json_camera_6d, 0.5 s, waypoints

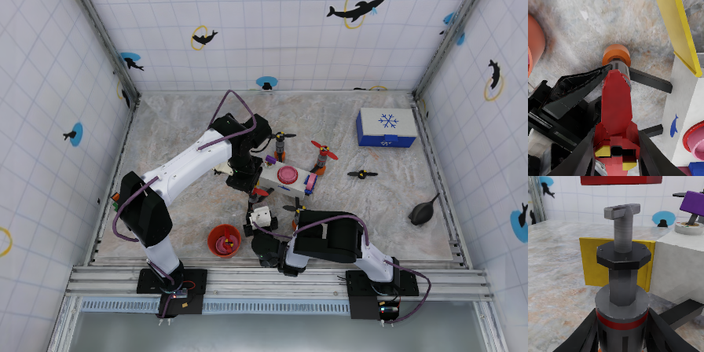R -30 85 958, -25 -81 53, 97 -23 10, 30. L -37 33 882, 16 53 83, 40 -80 44, 27. Camera 950, -2 -49 -87
{"right": {"position": [-0.030, 0.085, 0.958], "rotation": [-0.048, -0.540, -0.840, 0.967, -0.234, 0.095], "gripper": 0.030}, "left": {"position": [-0.037, 0.033, 0.882], "rotation": [-0.901, -0.262, 0.346, 0.402, -0.804, 0.438], "gripper": 0.027}}

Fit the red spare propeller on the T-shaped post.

{"right": {"position": [-0.030, 0.085, 0.958], "rotation": [-0.046, -0.540, -0.840, 0.968, -0.233, 0.097], "gripper": 0.000}, "left": {"position": [-0.036, 0.037, 0.889], "rotation": [-0.901, -0.263, 0.344, 0.401, -0.807, 0.433], "gripper": 0.000}}
